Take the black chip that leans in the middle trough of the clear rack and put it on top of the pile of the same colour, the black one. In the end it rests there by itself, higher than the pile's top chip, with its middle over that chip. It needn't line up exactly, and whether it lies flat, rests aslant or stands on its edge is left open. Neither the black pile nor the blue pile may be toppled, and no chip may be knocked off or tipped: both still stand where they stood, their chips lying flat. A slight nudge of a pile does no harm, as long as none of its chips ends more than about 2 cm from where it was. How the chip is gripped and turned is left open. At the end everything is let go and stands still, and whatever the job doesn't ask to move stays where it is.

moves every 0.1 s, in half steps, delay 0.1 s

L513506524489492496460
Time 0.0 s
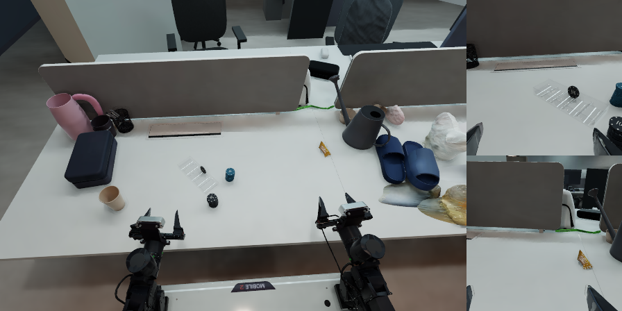C551 R578673343488495599599499512088 L438681337506504600600504494088

L525510549478484490460
L534500581472468483460
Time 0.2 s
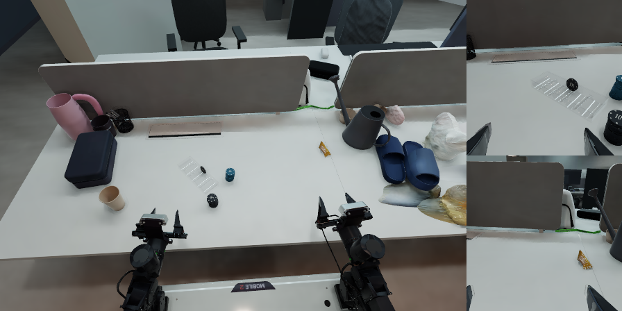C551 R578673343488495599599499512088 L441685339505513599600503495064

L541492604468458476476
L547500615463454472489
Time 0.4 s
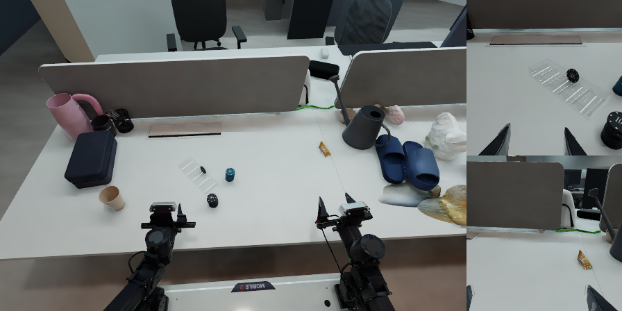C551 R578673343488495599599499512088 L444686344500523597600501500042

L548512613459452472500
L548528607452454474500
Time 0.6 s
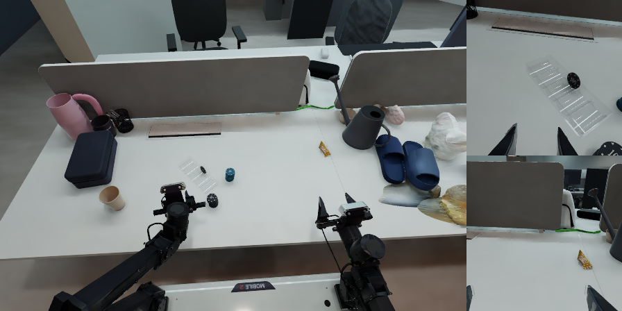C551 R578673343488495599599499512088 L449686356489536593599495514032

L546536600449454475500
L543542597449456477500
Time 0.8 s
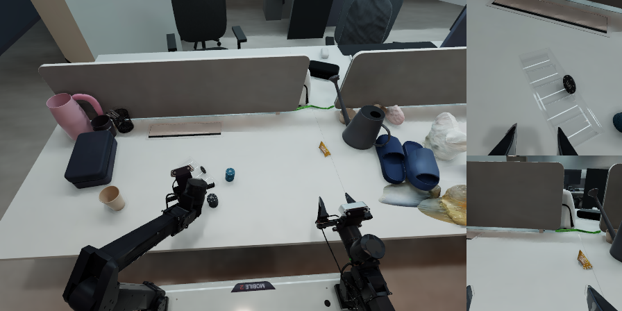C551 R578673343488495599599499512088 L457688371479554581594489532032

L540546594447456476500
L533548578451462478500
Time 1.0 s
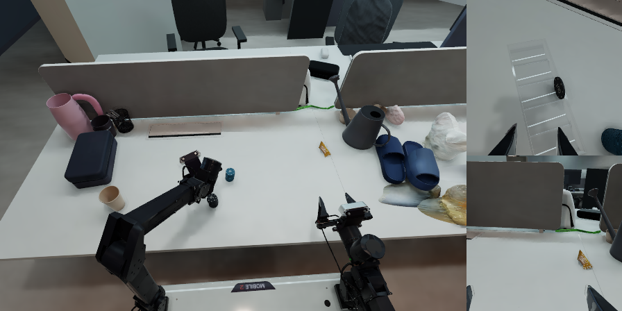C551 R578673343488495599599499512088 L462691382473568569588489545032

L527548561456466482500
L511542534466474488500
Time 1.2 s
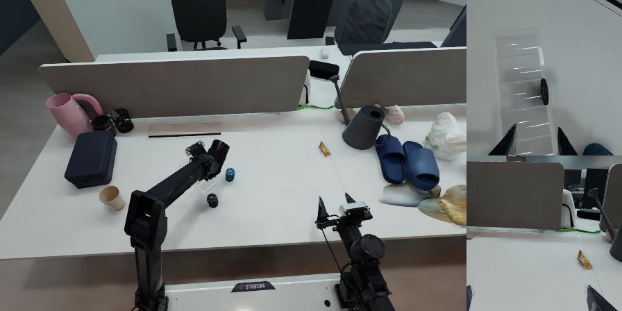C551 R578673343488495599599499512088 L467696391472579555582490557032

L502536513475482493500
L494516500486490497500
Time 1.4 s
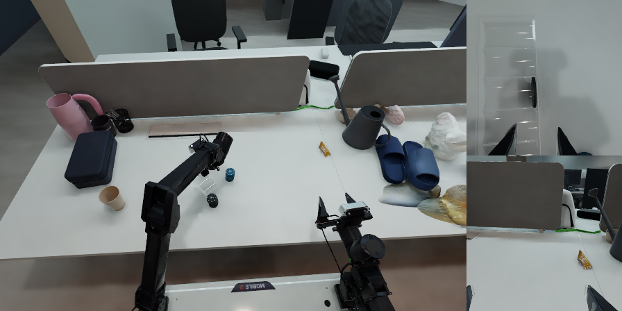C551 R578673343488495599599499512088 L468700395471584547578492562032

L495504496494494500500
L496496494
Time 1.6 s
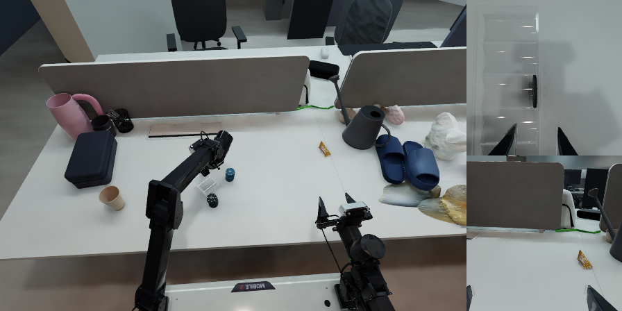C551 R578673343488495599599499512088 L468702396471586541575494565032

L495496496
L495496496
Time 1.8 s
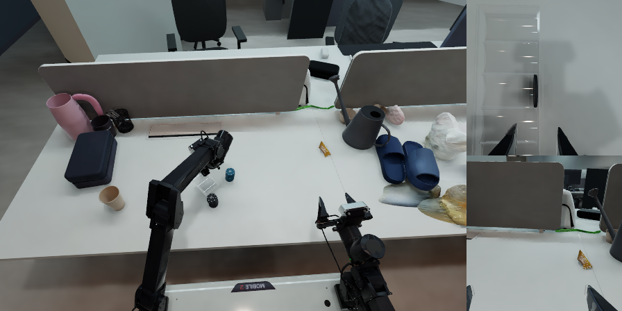C551 R578673343488495599599499512088 L468702395471587541575494566032

L495496496
L497496497
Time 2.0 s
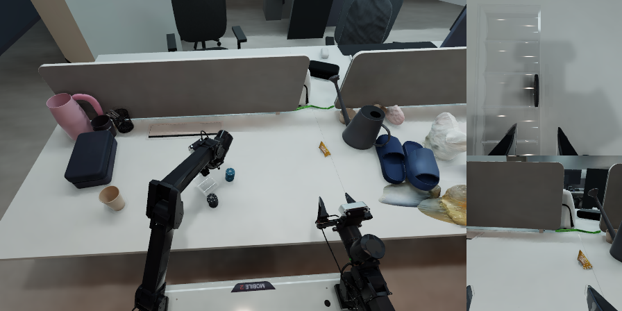C551 R578673343488495599599499512088 L468702395471587540575495566032

L496498499
L496498501
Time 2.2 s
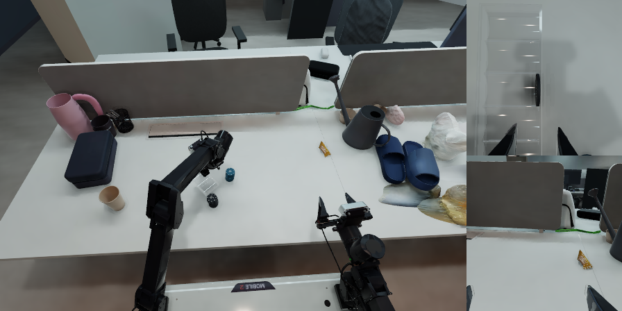C551 R578673343488495599599499512088 L468702395471587540575495566032

L497498501
hold
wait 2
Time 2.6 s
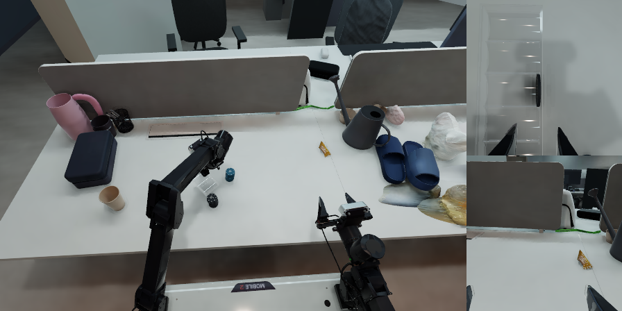C551 R578673343488495599599499512088 L468702395470587540575495566032

hold
L491516507
L485532512
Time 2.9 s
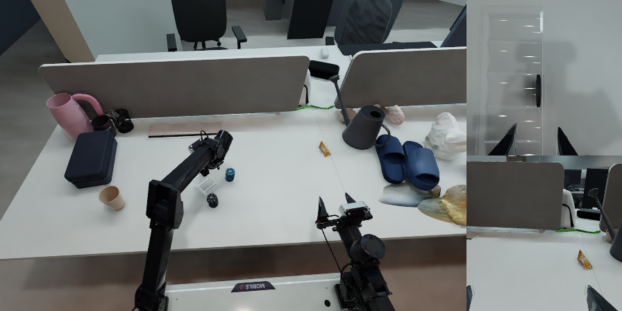C551 R578673343488495599599499512088 L467702395470587540574495567032

L482538515
L490532511
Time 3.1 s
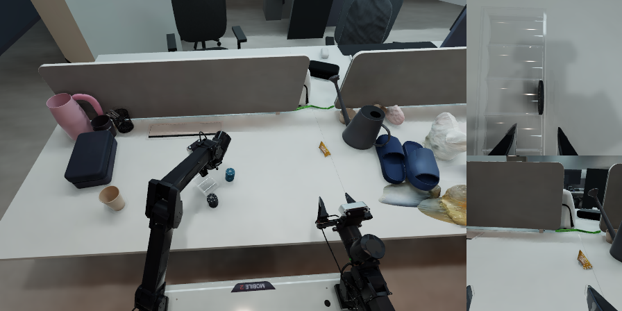C551 R578673343488495599599499512088 L465705396469586540574495568032

L496526511501502498500
L498524510
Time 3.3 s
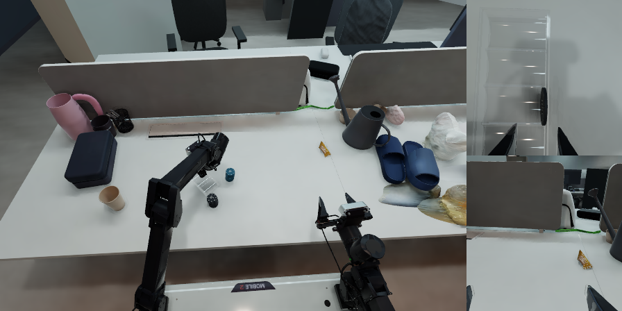C551 R578673343488495599599499512088 L464707397469586540573495568032

L499524508
L500524506
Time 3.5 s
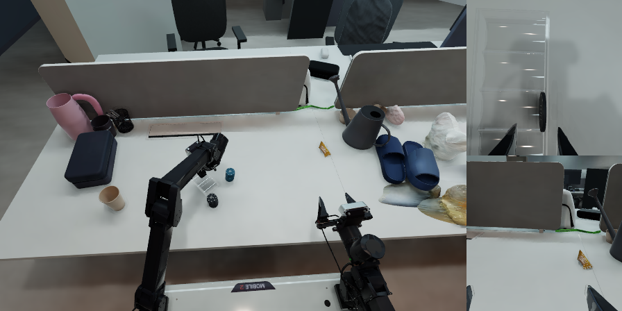C551 R578673343488495599599499512088 L463708398469586540573495568032

L502522507
L502522507
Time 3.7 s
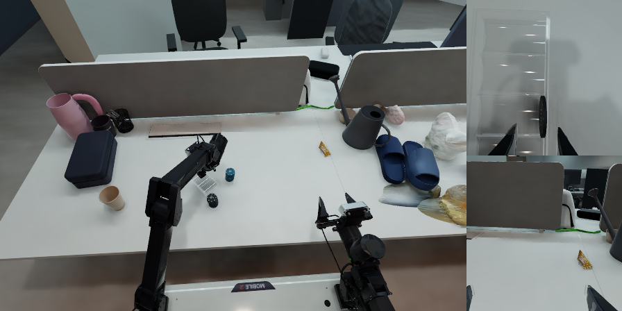C551 R578673343488495599599499512088 L463710399469586540573495568032

L501522504499502497500
L503516503
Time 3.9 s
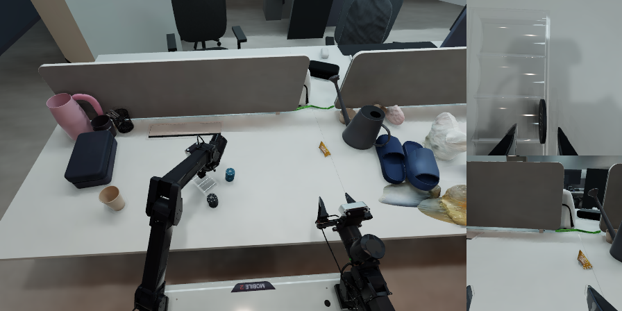C551 R578673343488495599599499512088 L462711399469586540573495568032

L504512501
L506508500
